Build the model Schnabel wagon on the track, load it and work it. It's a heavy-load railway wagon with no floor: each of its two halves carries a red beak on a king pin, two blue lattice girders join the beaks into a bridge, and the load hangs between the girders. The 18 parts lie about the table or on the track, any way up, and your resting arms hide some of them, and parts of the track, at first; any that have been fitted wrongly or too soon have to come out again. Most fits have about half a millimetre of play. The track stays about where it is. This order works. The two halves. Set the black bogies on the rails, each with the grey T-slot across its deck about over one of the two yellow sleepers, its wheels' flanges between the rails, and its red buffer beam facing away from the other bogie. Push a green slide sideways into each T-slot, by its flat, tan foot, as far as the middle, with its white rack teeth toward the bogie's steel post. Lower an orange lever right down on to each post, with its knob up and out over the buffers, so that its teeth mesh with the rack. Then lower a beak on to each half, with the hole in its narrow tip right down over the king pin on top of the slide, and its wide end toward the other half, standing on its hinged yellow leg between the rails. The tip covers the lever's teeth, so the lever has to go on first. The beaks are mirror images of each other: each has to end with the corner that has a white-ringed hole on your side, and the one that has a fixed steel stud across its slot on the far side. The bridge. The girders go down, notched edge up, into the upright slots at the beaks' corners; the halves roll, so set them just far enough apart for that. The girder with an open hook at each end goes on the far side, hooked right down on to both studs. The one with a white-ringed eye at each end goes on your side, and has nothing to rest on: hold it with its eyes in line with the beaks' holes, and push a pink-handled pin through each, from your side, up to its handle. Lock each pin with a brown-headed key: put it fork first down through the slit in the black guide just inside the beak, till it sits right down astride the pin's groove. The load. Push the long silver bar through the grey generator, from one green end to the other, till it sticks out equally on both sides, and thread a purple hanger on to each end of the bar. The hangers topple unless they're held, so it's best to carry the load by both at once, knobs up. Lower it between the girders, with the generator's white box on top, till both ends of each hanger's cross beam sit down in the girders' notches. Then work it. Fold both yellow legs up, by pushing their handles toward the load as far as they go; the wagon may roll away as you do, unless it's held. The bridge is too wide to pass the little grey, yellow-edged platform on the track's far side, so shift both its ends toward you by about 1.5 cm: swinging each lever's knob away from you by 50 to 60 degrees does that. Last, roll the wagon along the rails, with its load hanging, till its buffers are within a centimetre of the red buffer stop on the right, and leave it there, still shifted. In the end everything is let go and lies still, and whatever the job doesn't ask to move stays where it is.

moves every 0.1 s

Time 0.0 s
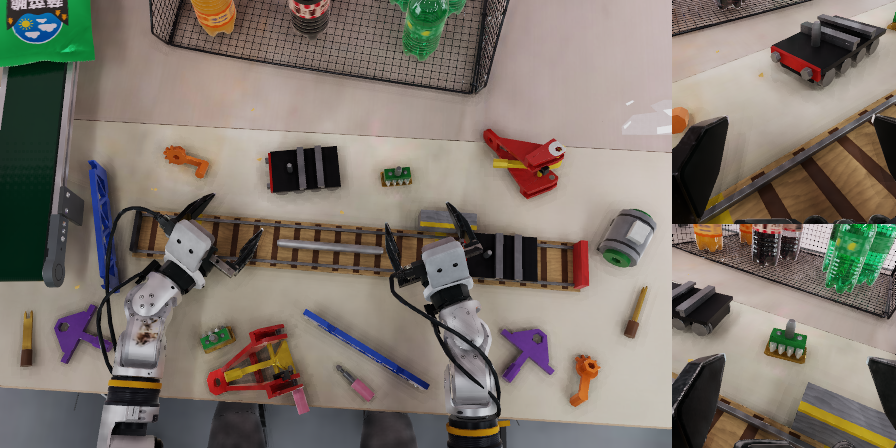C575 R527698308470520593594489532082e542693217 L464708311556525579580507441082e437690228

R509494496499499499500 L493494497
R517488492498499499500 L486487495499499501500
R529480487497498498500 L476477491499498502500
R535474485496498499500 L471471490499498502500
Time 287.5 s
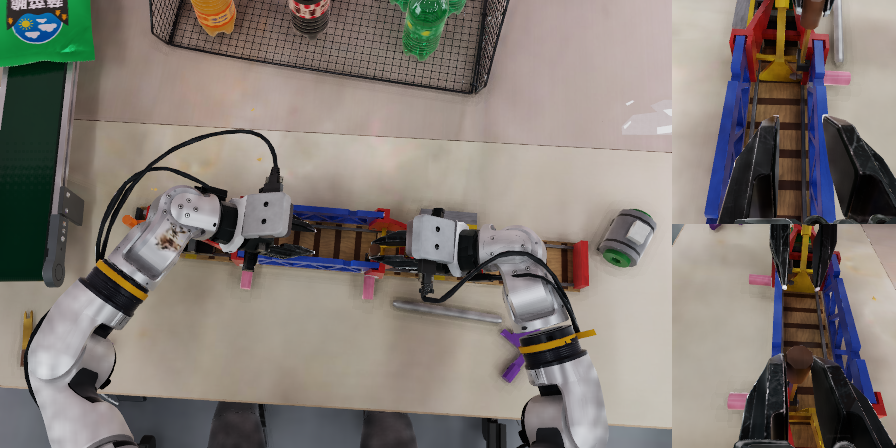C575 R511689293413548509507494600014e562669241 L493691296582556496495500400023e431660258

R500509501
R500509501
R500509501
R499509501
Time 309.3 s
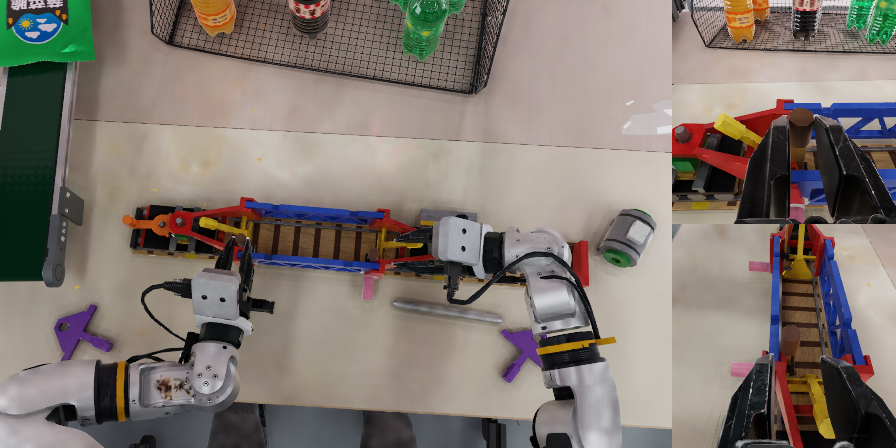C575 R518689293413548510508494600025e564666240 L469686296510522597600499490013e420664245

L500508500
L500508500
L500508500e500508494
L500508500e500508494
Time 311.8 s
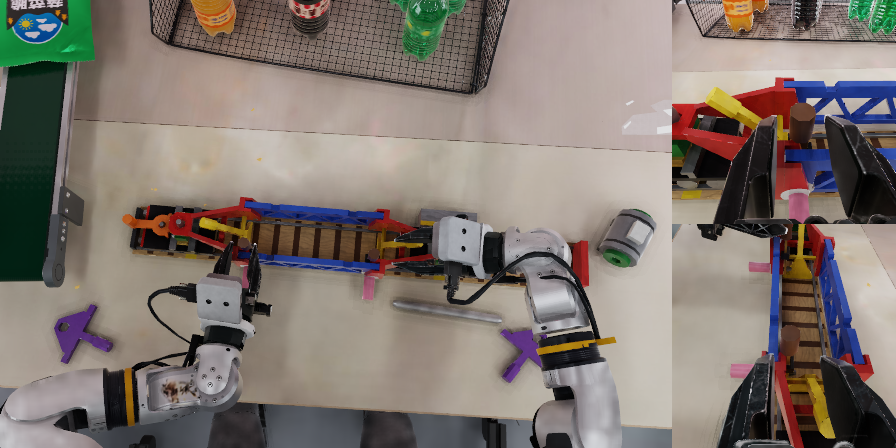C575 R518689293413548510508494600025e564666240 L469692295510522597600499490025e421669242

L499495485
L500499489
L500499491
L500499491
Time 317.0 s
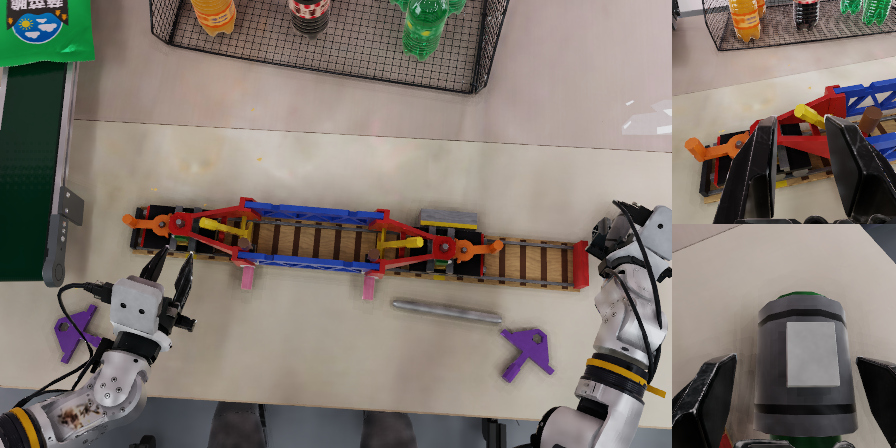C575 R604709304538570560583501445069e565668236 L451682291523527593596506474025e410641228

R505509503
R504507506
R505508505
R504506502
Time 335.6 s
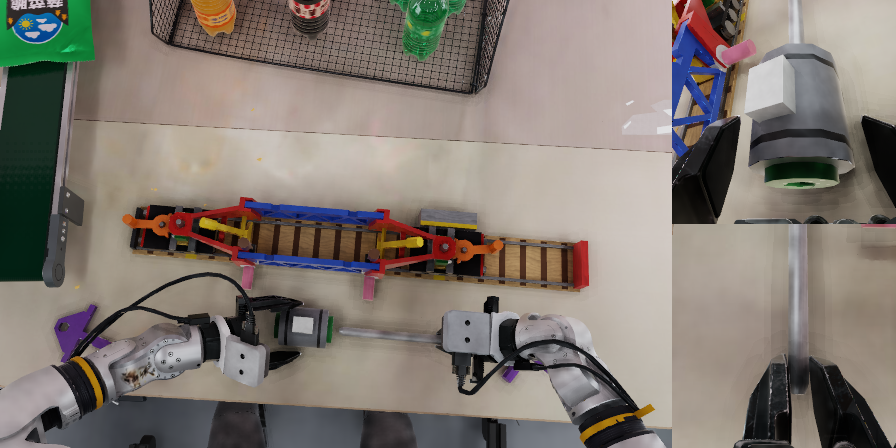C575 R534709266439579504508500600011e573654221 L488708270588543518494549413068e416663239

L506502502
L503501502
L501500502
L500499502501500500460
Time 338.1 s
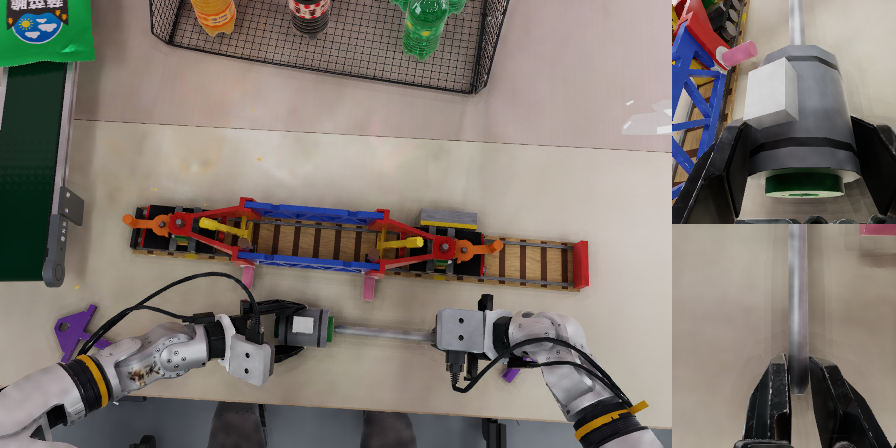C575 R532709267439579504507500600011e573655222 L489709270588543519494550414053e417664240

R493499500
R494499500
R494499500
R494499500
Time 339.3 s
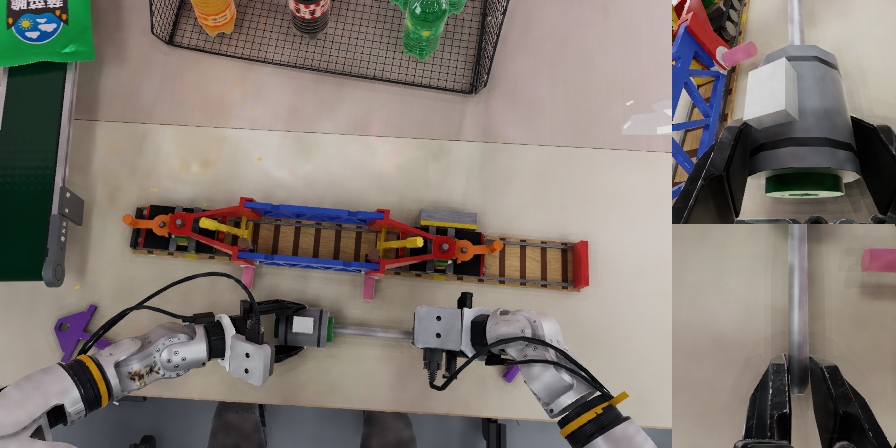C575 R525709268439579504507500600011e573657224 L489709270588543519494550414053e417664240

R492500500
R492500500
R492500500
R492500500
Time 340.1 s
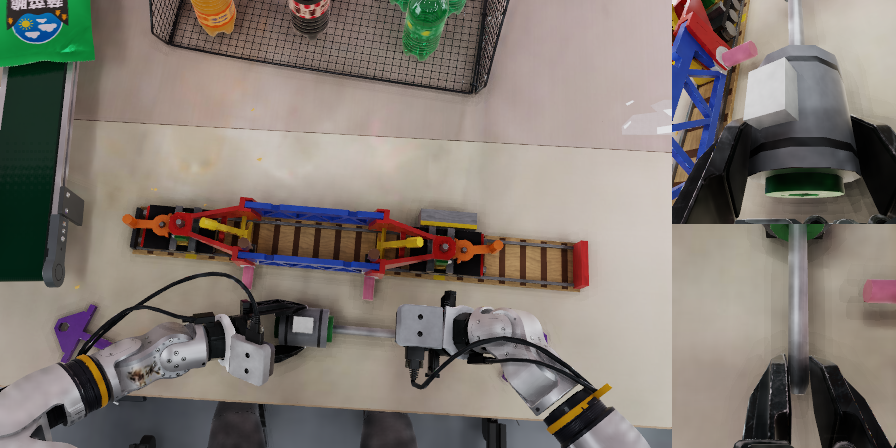C575 R520709268439579504507500600012e572660226 L489709270588543519494550414053e417664240

R492500500
R492500500
R492500500
R492500500
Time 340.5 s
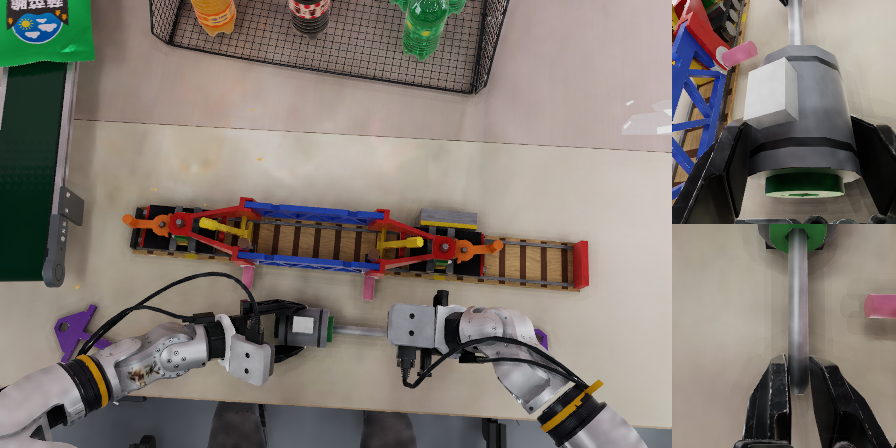C575 R518709268439579504507500600012e571661227 L489709270588543519494550414053e417664240

R492500500
R492500500
R492500500
R492500500
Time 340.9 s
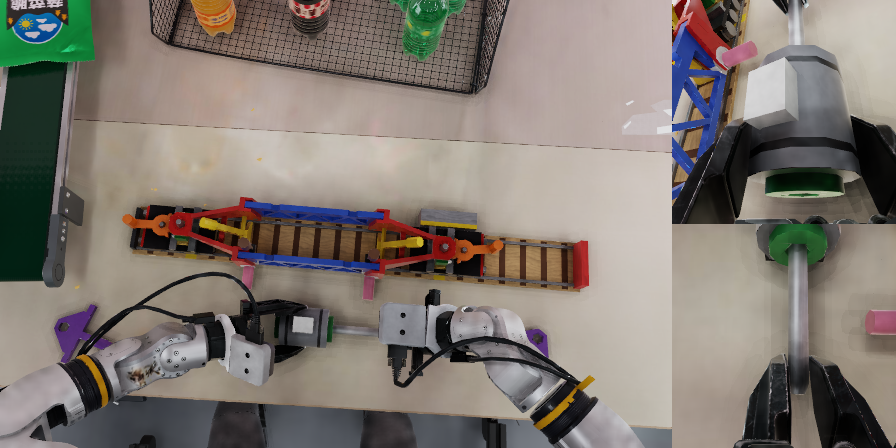C575 R515709268439579504507500600012e570662229 L489709270588543519494550414053e417664240

R492500500
R492500500
R492500500
R492500500
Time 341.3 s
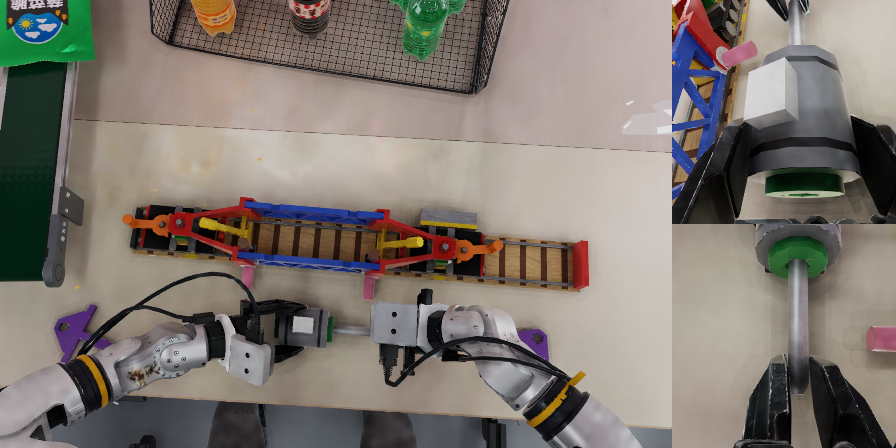C575 R513709269439579504507500600012e569663230 L489709270588543519494550414053e417664240

R492500500
R492500499
R492500500
R492500500
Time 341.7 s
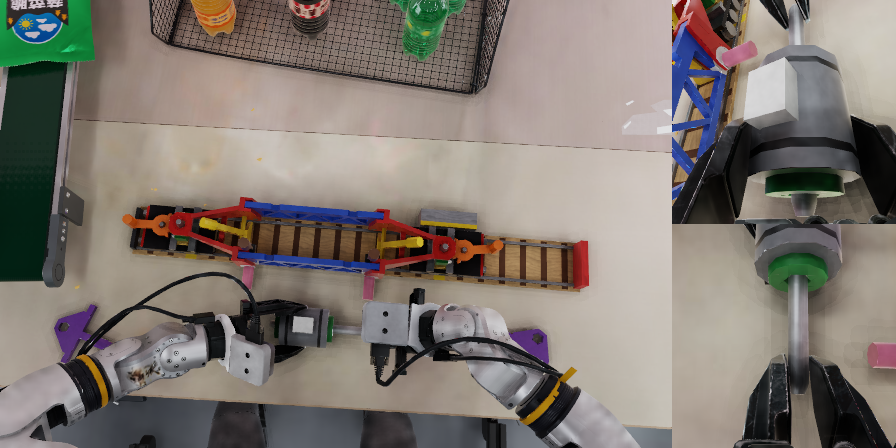C575 R510709269439579504507500600012e568664232 L489709270588543519494550414053e417664240

R492500499
R492500499
R491500500
R492500500
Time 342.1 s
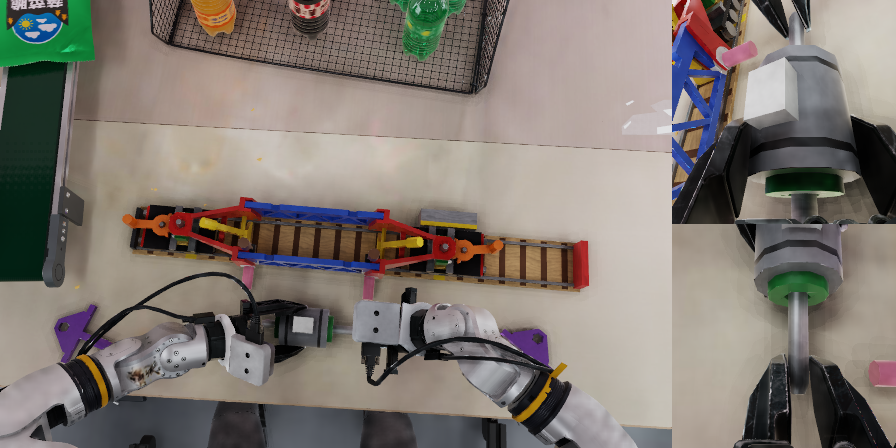C575 R508709269439579504507500600012e567666233 L489709270588543519494550414053e417664240

R492500499
R492500499
R492501499
R492501500
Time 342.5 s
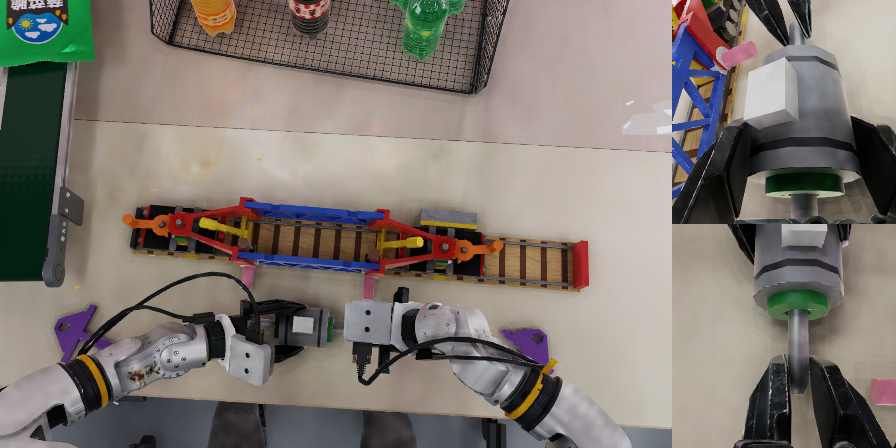C575 R505709269439579504507500600012e566667235 L489709270588543519494550414053e417664240

R492500499
R493501499
R495500499
R497501499
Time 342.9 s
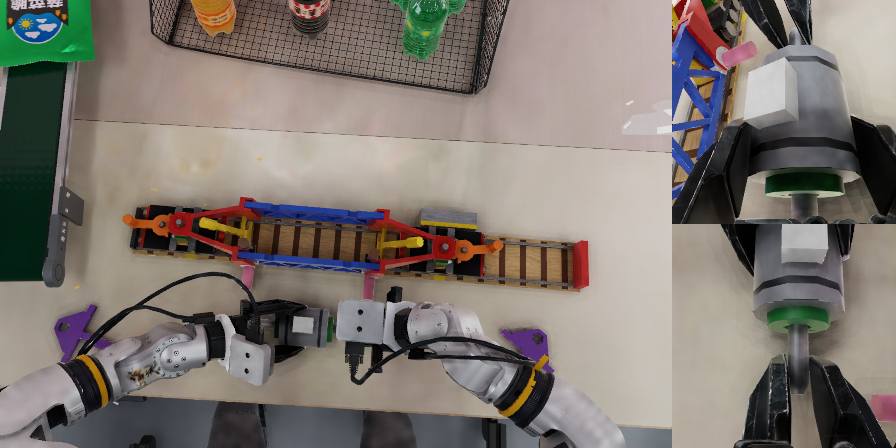C575 R503709269439579504507500600012e565668236 L489709270588543519494550414053e417664240

hold
hold
L500500500500500500517
L500500500500500500517
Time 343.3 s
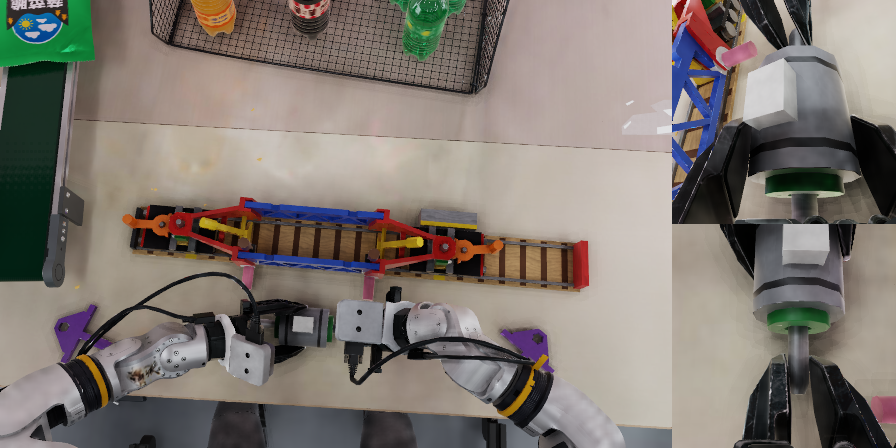C575 R503709269439579504507500600012e565668236 L489709270588543519494550414054e417664240

L500500500500500500514
hold
hold
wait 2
L494496499
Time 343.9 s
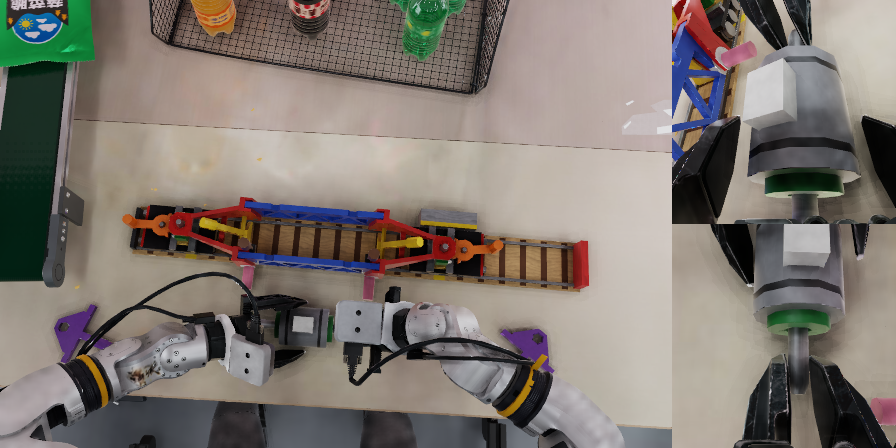C575 R503709269439579505507499600012e565668236 L489709270588543519494550414068e416663239

L489493497
L488491496
L494492497
L491489497
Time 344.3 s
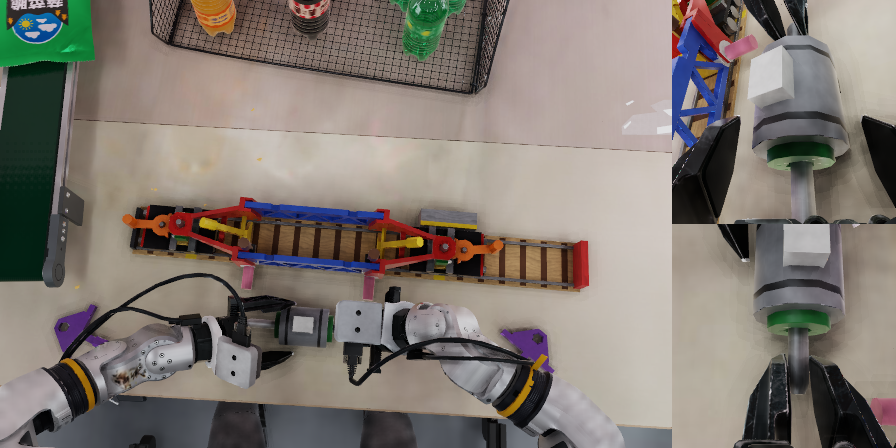C575 R503709269439579505507499600012e565668236 L485707270588544519493550414068e415660238

L486485496
L489488496
L497492498
L502496499
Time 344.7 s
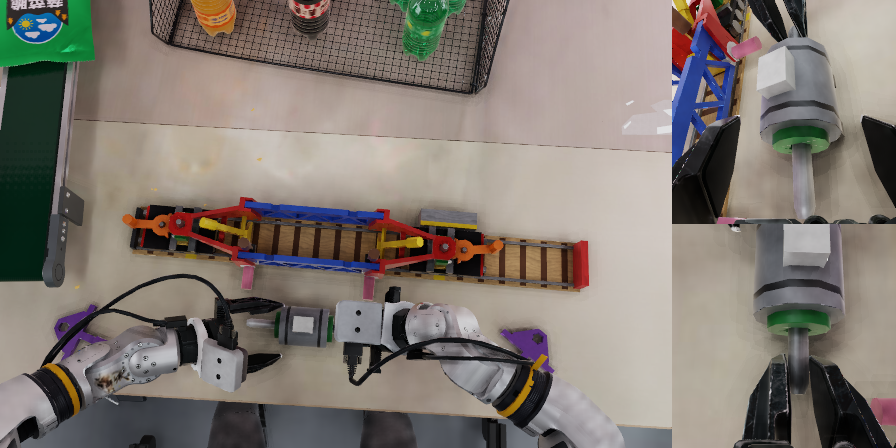C575 R503709269439579505507499600012e565668236 L482704269588544518493550414068e413657236

L500497500
L500498500
L500498500
hold
hold
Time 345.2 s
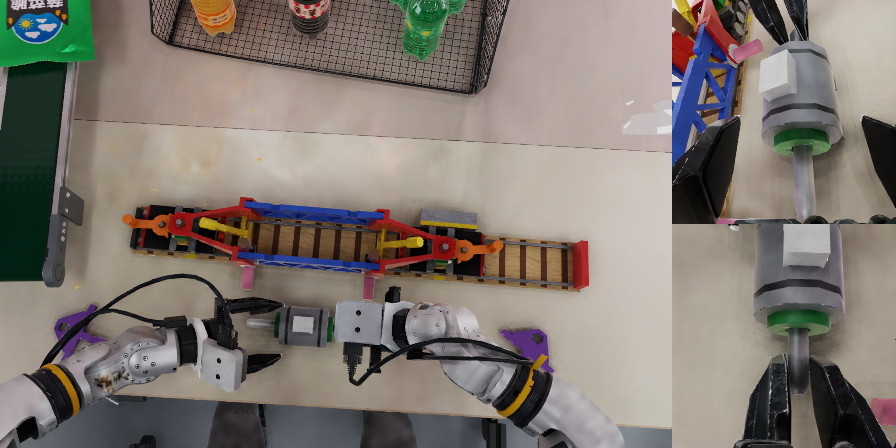C575 R503709269439579505507499600012e565668236 L482704268588543519493550414068e413656236

hold
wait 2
L499489500
L499477499500500502500
L496465493500503508500
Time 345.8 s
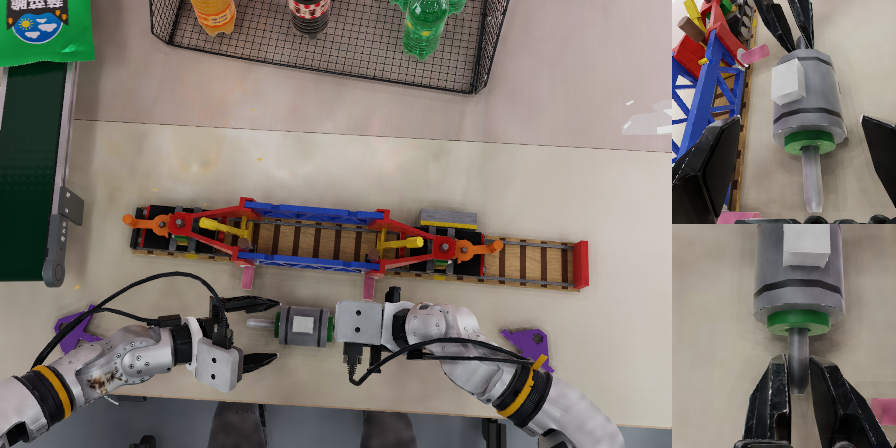C575 R503709269439579505507499600012e565668236 L481699268587545519492550414068e412651234

L493459487499506514500
L484467481498509523462
L476478478497511530462
L467490480497510534475
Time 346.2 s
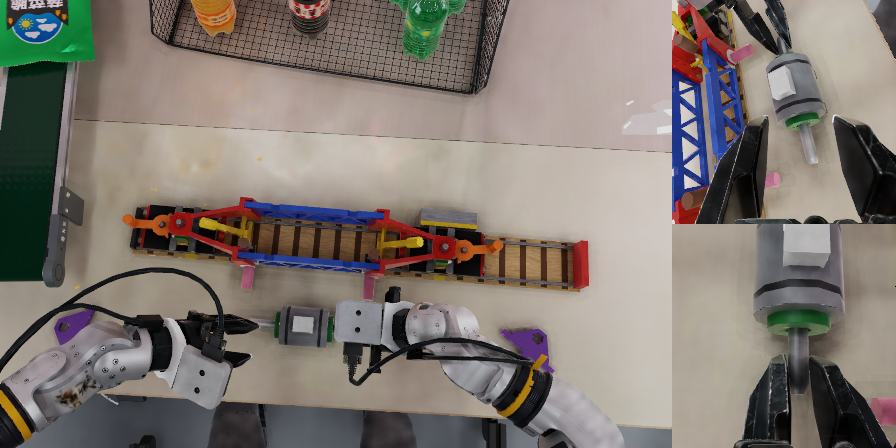C575 R503709269439579505507499600012e565668236 L474687263571569510468545417033e411636228

L460496485498508536494
L452499491499504537500
L446499496500502538500
L441497502502499539500
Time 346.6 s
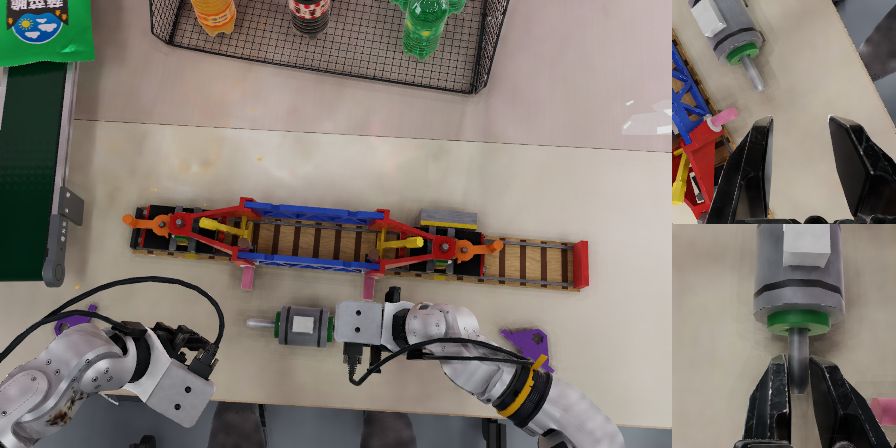C575 R503709269439579505507499600012e565668236 L457686259535593505446525419030e413629222

L439494505503497538500
L437493508505492538500
L437492510507490538500
L439501510509486536500
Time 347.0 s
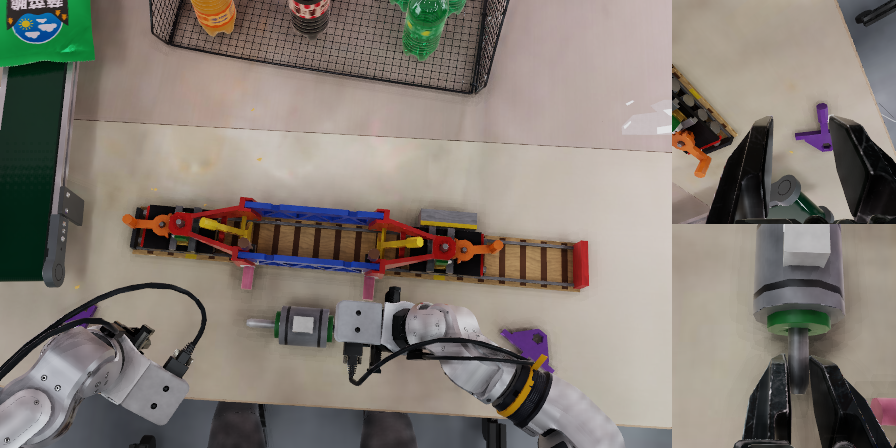C575 R503709269439579505507499600012e565668236 L437685260491599511445504417030e413628220

L441509510511482534500
L455525509511484525500
L468536509510488517500
L479537509508493510500
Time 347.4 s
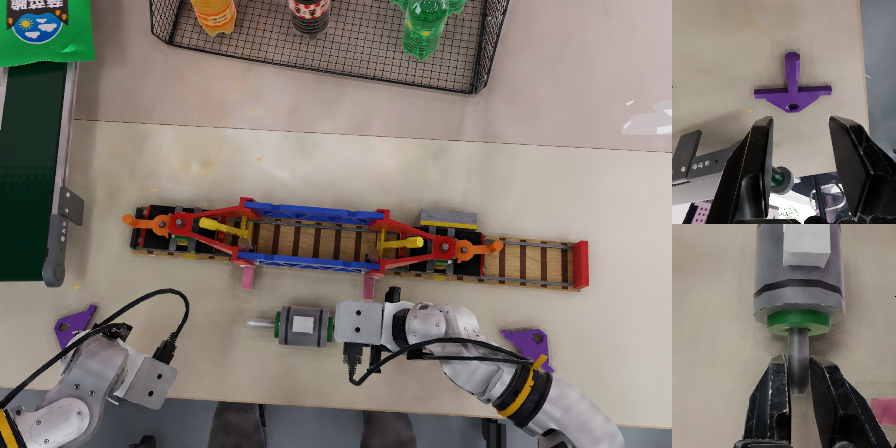C575 R503709269439579505507499600012e565668236 L424696261464592514458498409030e411635226

L484533509507496507500
L487523507505497505500
L490517506504498504500
L493508504503499503500
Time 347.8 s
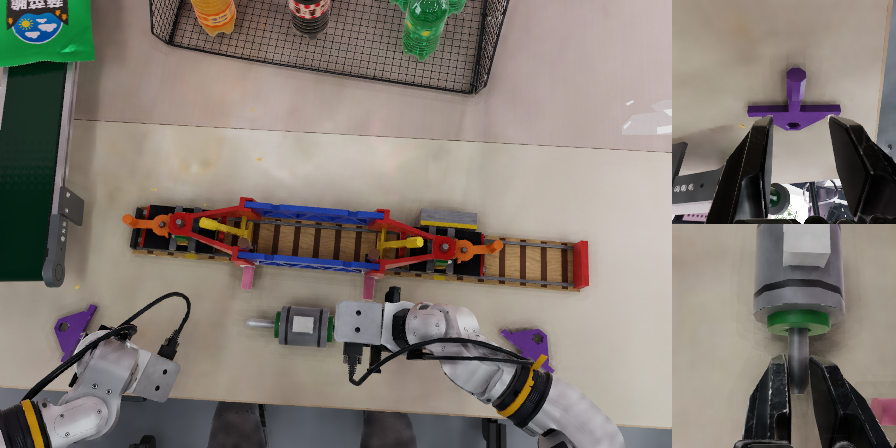C575 R503709269439579505507499600012e565668236 L422704263460590516461499408030e410642230

L495504503
L496501503
L496500503
L497500502
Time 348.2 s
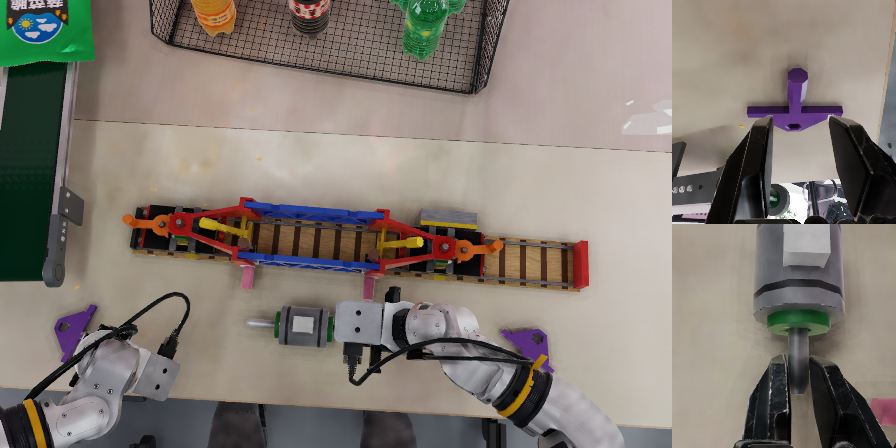C575 R503709269439579505507499600012e565668236 L421705263459590517461500408030e410643230

L497500502
L497500502
hold
hold
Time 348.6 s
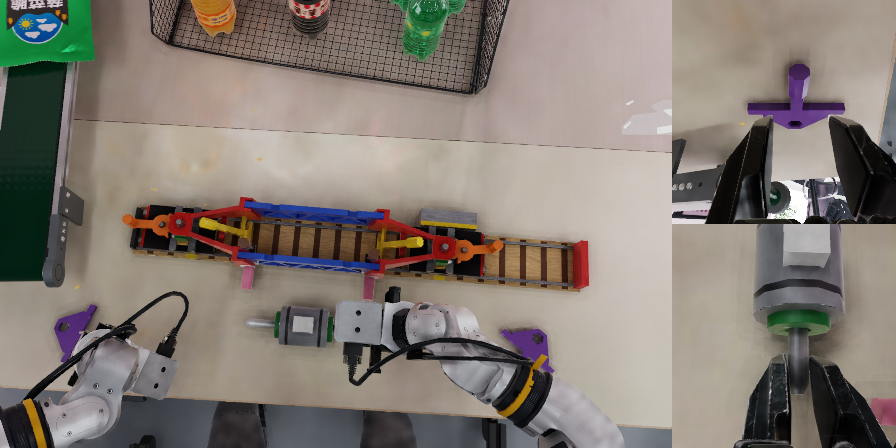C575 R503709269439579505507499600012e565668236 L421705264458589518461500408030e410644230

hold
hold
L496512501
L493522502
L493521502
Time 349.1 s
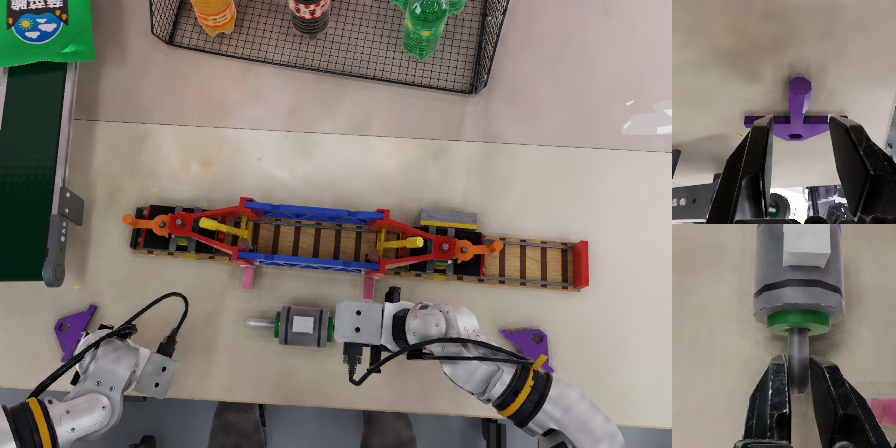C575 R503709269439579505507499600012e565668236 L419709264459589518461500408030e410646230

L494513502
L495509502
L496508502
L496508502
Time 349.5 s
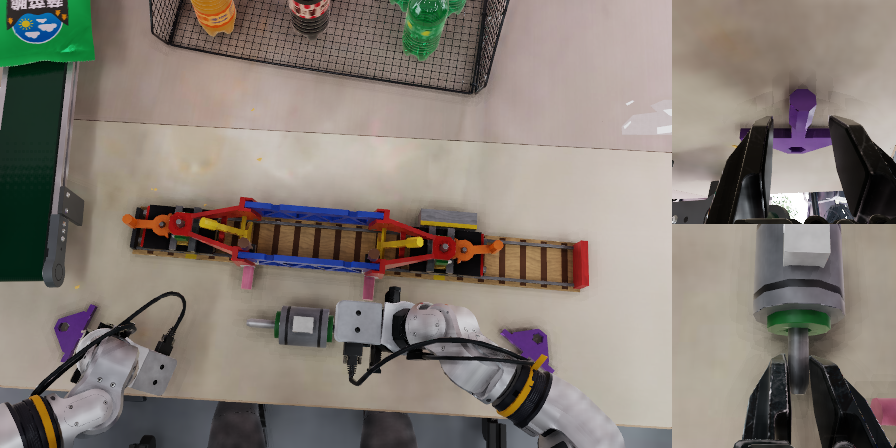C575 R503709269439579505507499600012e565668236 L418713265458589518461501408030e410648230

L498506501
L499503499
L500501499499499500470
L500500499499499500470
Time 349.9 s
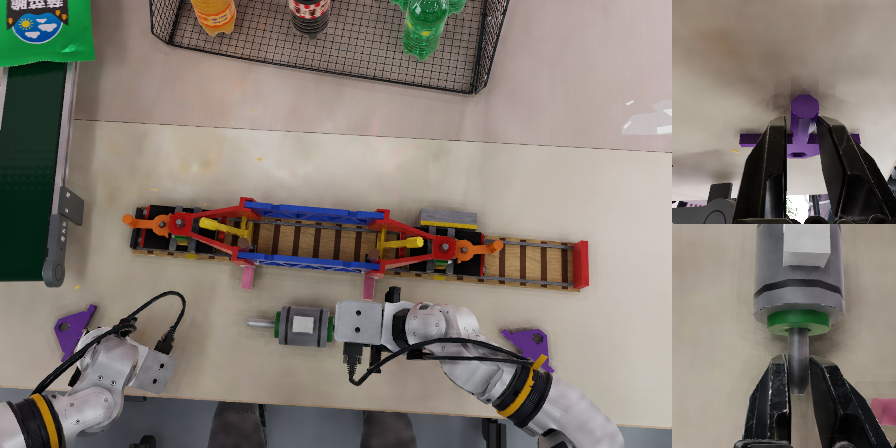C575 R503709269439579505507499600012e565668236 L417714265458589518461501408014e410648231

L500500499500499500484
L500500499500499500487
L500500499500500500487
L501500500500500500487
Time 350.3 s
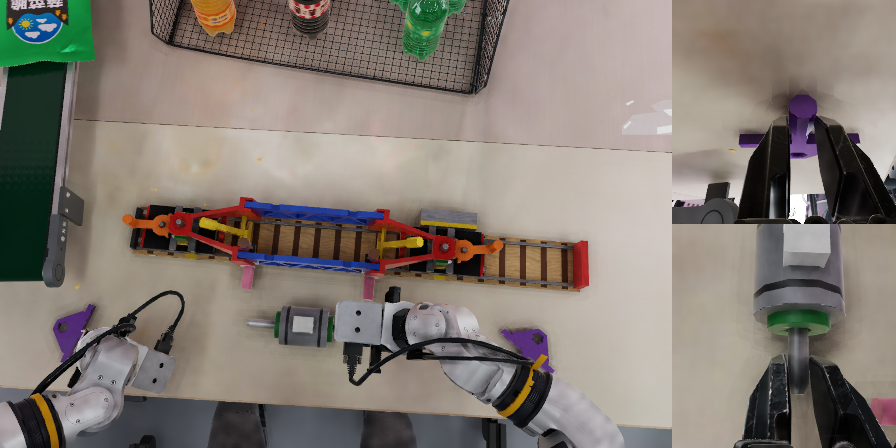C575 R503709269439579505507499600012e565668236 L417714265458589518462501407013e410648231

L501488500
L501475500
L502479500
L503490500
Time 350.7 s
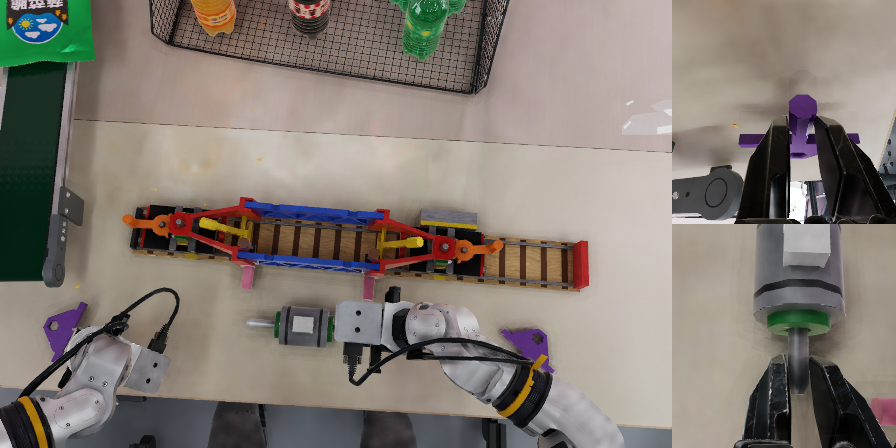C575 R503709269439579505507499600012e565668236 L417708265457589518462501408013e410644230

L503499500
hold
hold
hold
hold
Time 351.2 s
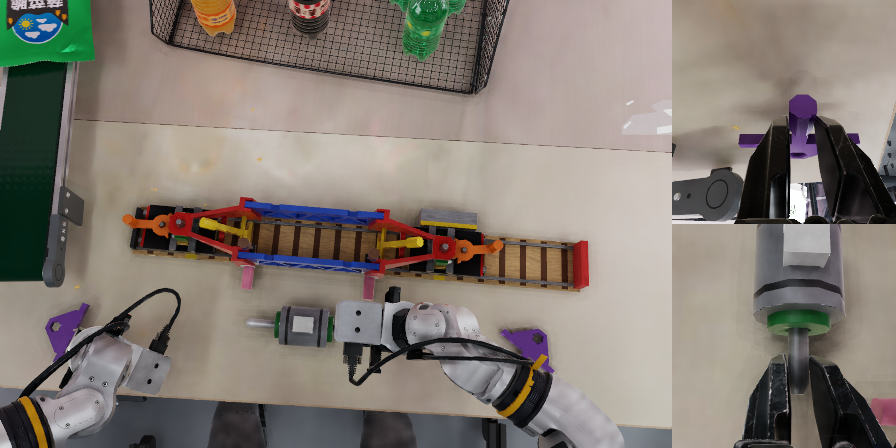C575 R503709269439579505507499600012e565668236 L417708265458589518462500408013e410643229

hold
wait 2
L506496501498499494490
L513492502497498488490
L521488502496498480490
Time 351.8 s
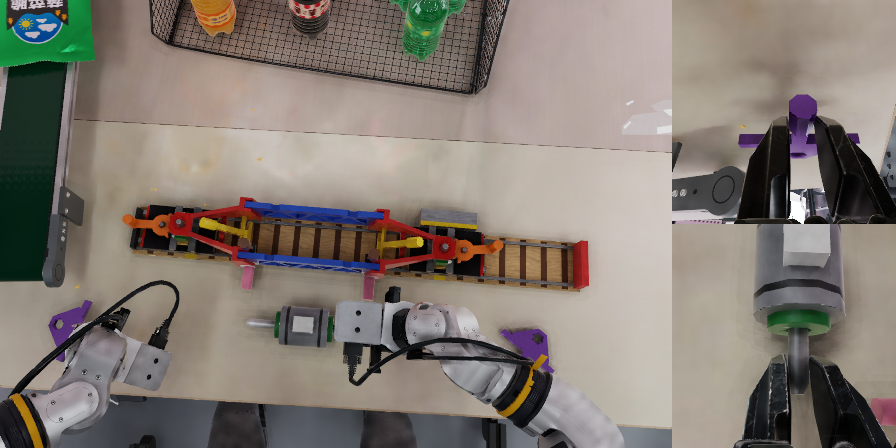C575 R503709269439579505507499600012e565668236 L420705266465592516463502407013e410641229

L526486503495497475490
L530484504493495468490
L535483506492495463490
L536483507492494461490
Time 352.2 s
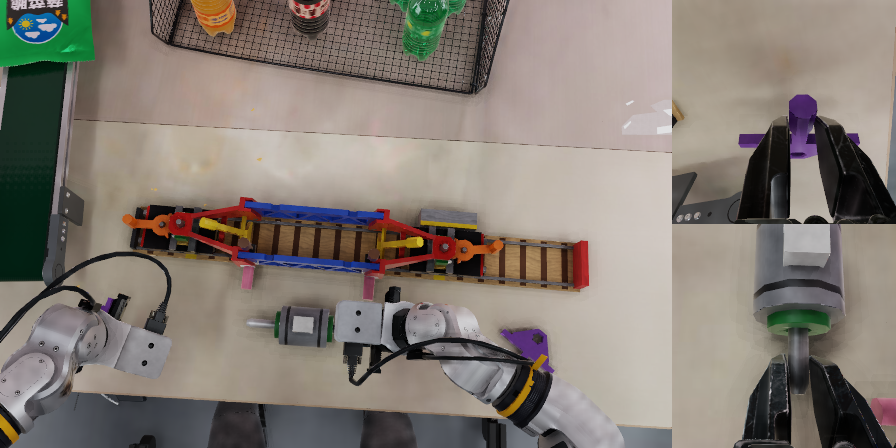C575 R503709269439579505507499600012e565668236 L430700266499600506470506405013e411634226

L537484508493494461490
L536485509494493461490
L537486510494494461490
L540488510493493461490
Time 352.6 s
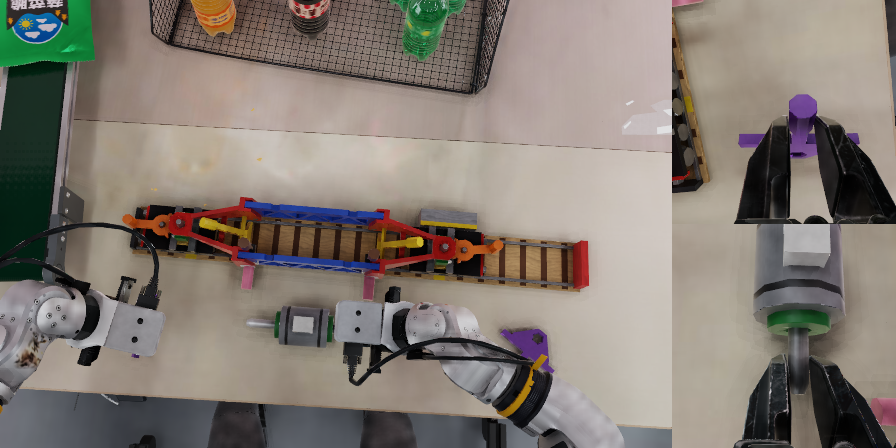C575 R503709269439579505507499600012e565668236 L441696268538592499478508403013e411636227

L542490509493493462490
L543493508494493465490
L541494508495493469490
L537495508496494474490
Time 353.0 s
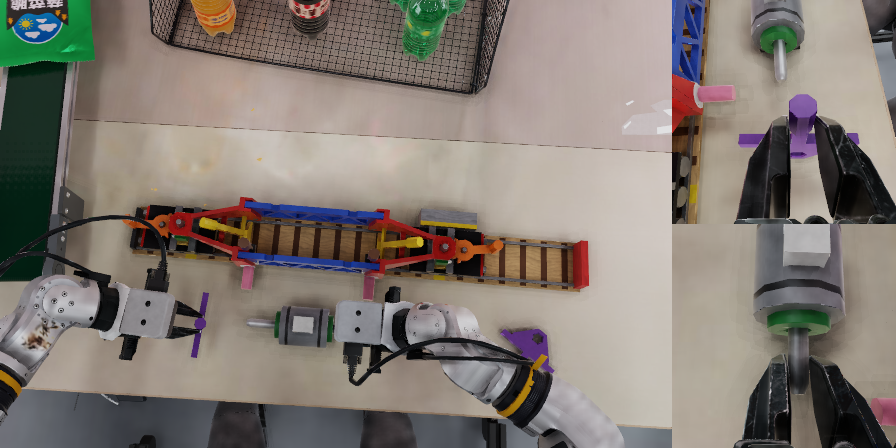C575 R503709269439579505507499600012e565668236 L457695270573568494487505401013e411644232

L532496508496494478490
L524497507497496484490
L518497506498496488490
L509497505500497494490
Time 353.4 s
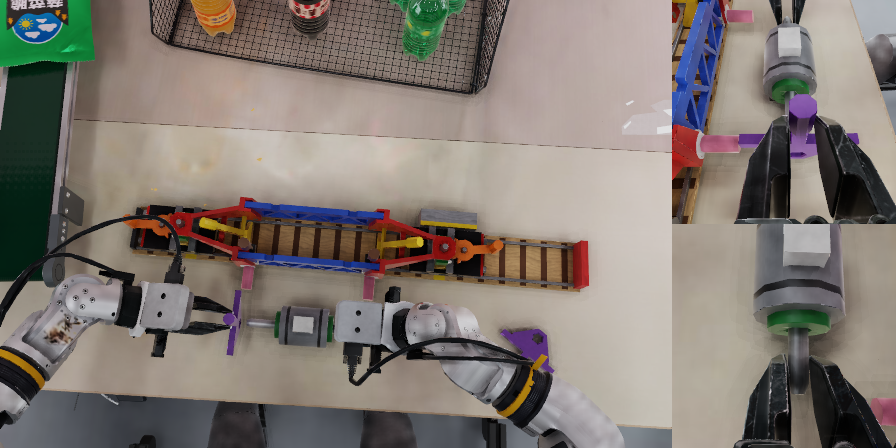C575 R503709269439579505507499600012e565668236 L467694271586551494492502400013e412650235

L503498504500498497490
L500498503
L500497503
L500497503
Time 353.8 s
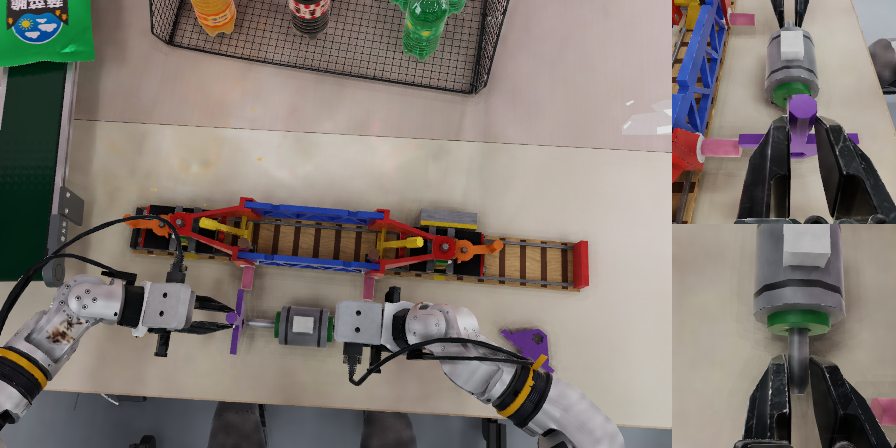C575 R503709269439579505507499600012e565668236 L467695271586550494492502400013e412650235

L500497503
L500498502
L500498501
hold
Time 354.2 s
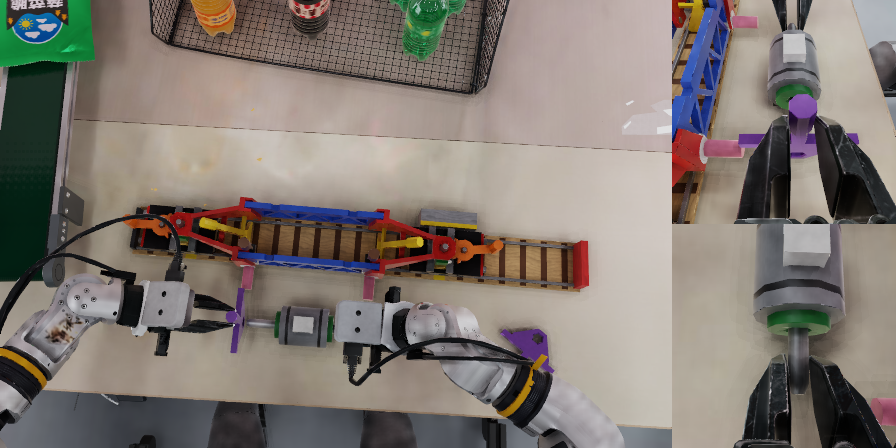C575 R503709269439579505507499600012e565668236 L467694272587550495493502400013e412650235

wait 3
L502500500
L504500500
L505500500
L506500500
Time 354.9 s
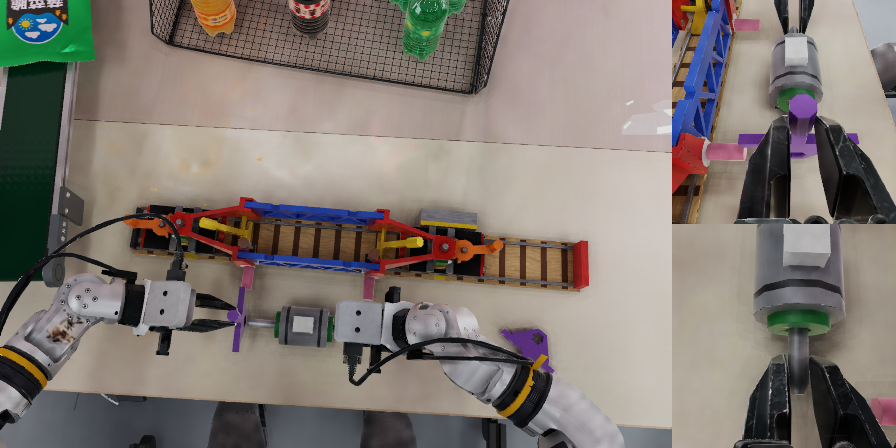C575 R503709269439579505507499600012e565668236 L468694272587550495493502400013e412650235

L506501499
L506501499
L506501499
L507501499
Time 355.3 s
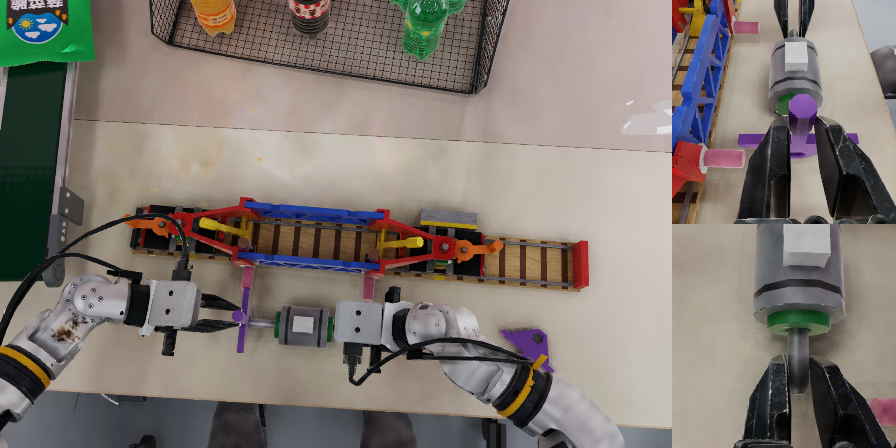C575 R503709269439579505507499600012e565668236 L470694272587550495493501400013e412650236

L506501500
L507500500
L506500500
L505500500
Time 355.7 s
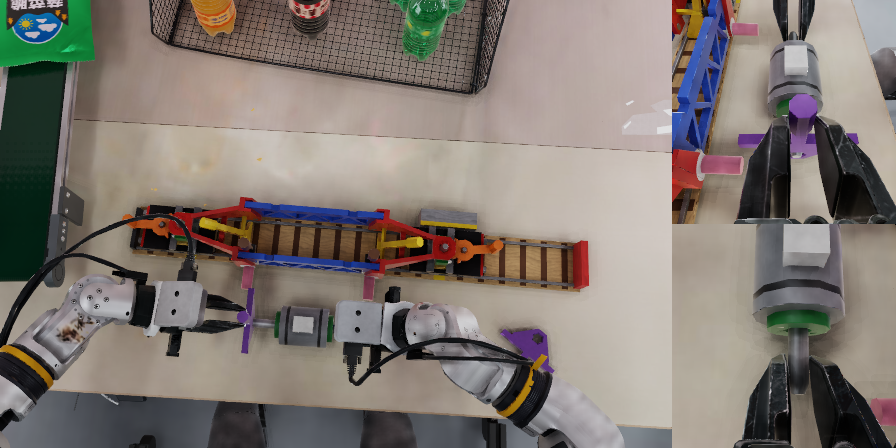C575 R503709269439579505507499600012e565668236 L471694271587550495494501400013e412651236

L503500500
L502500500
L502500500
hold
